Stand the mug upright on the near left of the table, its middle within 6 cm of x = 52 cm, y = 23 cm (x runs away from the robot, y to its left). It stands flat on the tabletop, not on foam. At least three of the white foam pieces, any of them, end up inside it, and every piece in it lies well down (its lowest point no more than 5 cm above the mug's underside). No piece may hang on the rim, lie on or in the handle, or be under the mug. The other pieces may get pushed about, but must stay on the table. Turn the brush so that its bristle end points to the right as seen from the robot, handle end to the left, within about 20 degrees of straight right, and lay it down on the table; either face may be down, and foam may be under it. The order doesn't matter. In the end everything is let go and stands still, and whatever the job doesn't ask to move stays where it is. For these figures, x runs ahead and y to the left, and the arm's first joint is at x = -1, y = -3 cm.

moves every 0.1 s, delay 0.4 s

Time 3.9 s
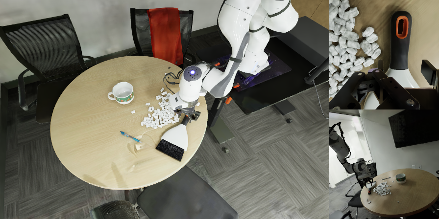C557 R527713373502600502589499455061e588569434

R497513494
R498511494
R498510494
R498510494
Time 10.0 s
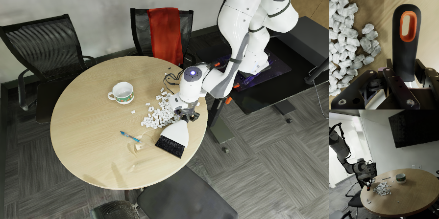C557 R527712372501600501589500454038e588568434

hold
hold
hold
hold
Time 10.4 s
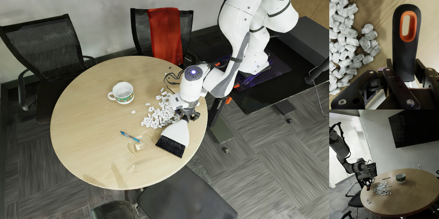C557 R527711372501600501589500455038e588568434

hold
R499501499
R499501499
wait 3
R500501506500508500490
R501501513500517500490
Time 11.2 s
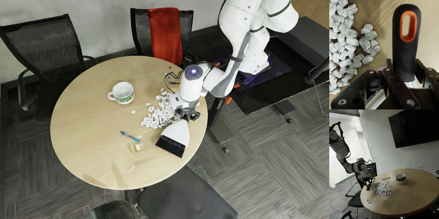C557 R528711372501600500589499455038e589567435

R501500519500524501490
R501499524501528501490
R502496526501529501490
R503495525501530501490
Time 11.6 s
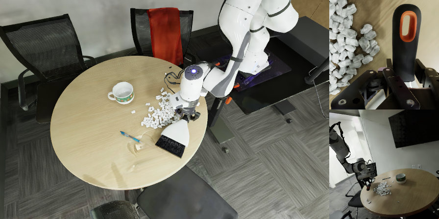C557 R528711372501600499587499450038e589567435

R504494524501530501490
R505494524502530501490
R505494524502530501490
R505494523501530501490
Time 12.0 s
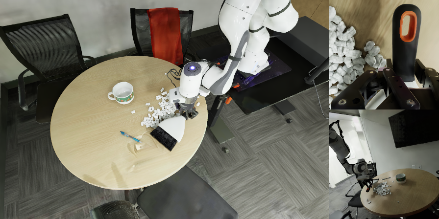C557 R527712379501600499570498429038e590566436

R505494523501530501490
R504495524501530501490
R504495524501531501490
R504495523501531501490
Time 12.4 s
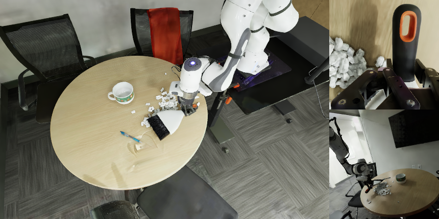C557 R528712385501600500550499414038e591564437

R505494523501530500490
R505494523501530500490
R505494523501530500490
R504494522501530501490
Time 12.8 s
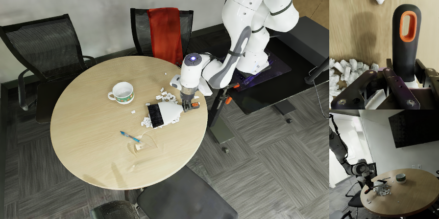C557 R528712392501600500519499402038e594562438

R504495522501530501490
R505495522501530501490
R505495522500530501490
R505495522500530500490
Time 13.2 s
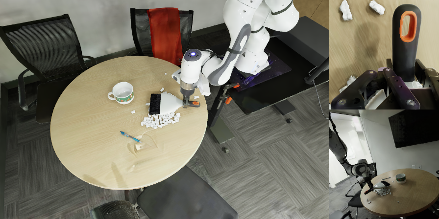C557 R529712398501600500494500400038e595561439

R504494521500530500490
R504494521501530500490
R504494521501530501490
R504494520501530501490
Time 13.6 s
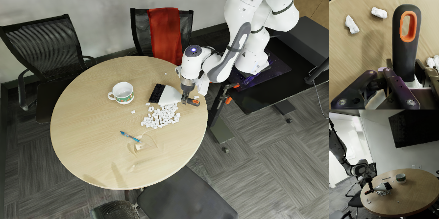C557 R530712405500600500466500406038e597559440

R505495520500530500490
R504496520500530500490
R504500520500531500490
R503503519500531500490
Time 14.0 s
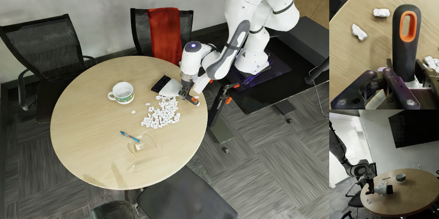C557 R530712413500600500437500422038e598558441

R503509515500528501490
R502513511501525501490
R500512506501517500490
R499515503502511500490
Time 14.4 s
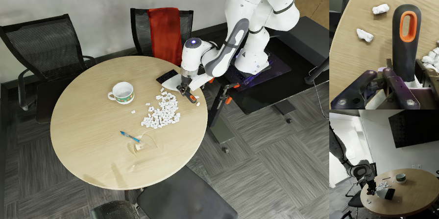C557 R531712418501600500419500441038e599557441

R497516500501506500490
R497517498501504500490
R496517497
R494516497
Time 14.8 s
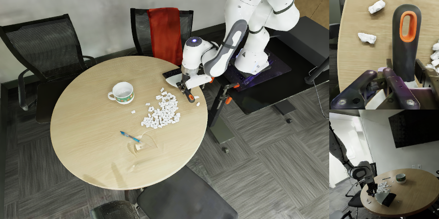C557 R532714422501600499409500460038e598558441

R493513497
R492513497
R492513496
R492511496
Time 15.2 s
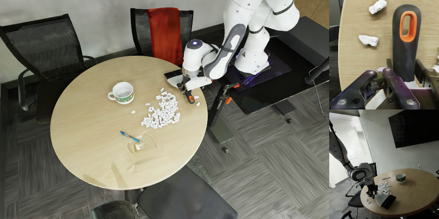C557 R534718423500600500407500463038e596560439

R492509496
R492506496
R492505496
R493504497
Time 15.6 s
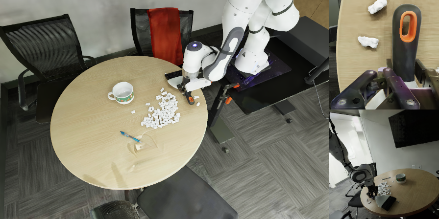C557 R534721423500600500407500464038e595561438

R496503498
R499502499
hold
R502499499
